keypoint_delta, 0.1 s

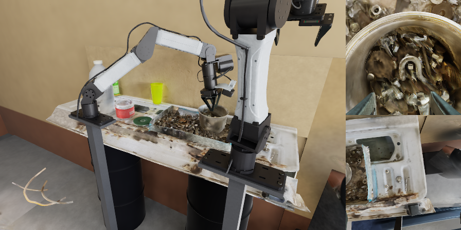R 364 29 619, 27 87 40, 83 0 -56, 98. L 183 315 828, 19 98 -5, -51 5 -86, 46. Camera 440, 0 40 92, 100 0 0

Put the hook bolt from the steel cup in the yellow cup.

R500500500 L507498494485498490498502493
